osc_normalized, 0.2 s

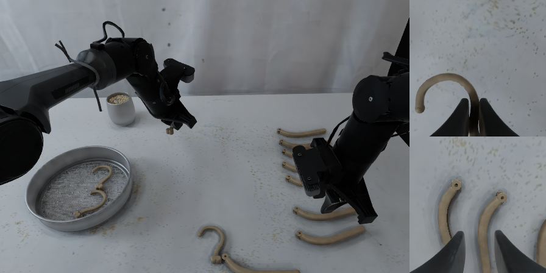R 309 -235 74, 5 7 -100, 99 14 6, 28. L 525 44 94, 35 -26 -90, -67 -74 -5, 8. Camera 2 -16 485, 77 -1 -64, -2 -100 -1

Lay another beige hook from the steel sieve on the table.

[0.047, -0.124, -0.048, -0.044, 0.029, 0.061, 0.41, -0.001, -0.256, -0.077, -0.087, -0.037, 0.102, 1.00]
